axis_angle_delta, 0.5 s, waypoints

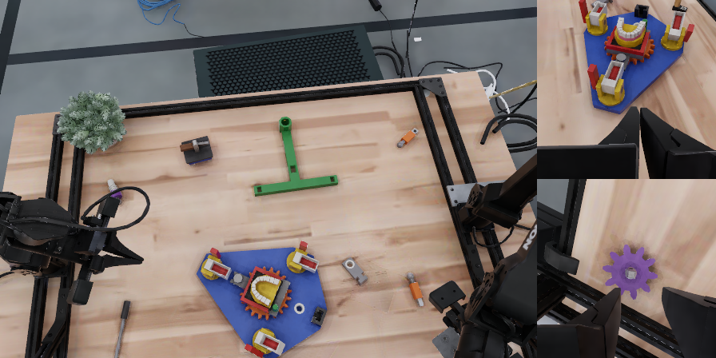R -253 -347 80, -28 -17 -95, 88 35 -32, 28. L -54 238 165, -20 -77 -60, -97 25 1, 0. Camera -247 8 884, 41 -3 -91, -10 -99 -2

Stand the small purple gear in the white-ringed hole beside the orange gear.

right position: -1.3 -0.5 0.0; rotation: -0.23 -0.41 -0.88 32.4; gripper: 2.9
left position: 0.0 0.0 0.0; rotation: 0.59 -0.46 0.66 0.1
